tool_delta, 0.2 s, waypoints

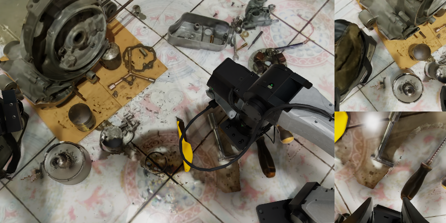R 166 703 193, 1 100 -1, 79 0 61, 29. L -314 548 194, -8 88 47, 99 0 17, 98. Camera 862, 0 94 33, 100 0 0

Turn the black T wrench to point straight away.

R501499497501501500501 L500500500500500500501
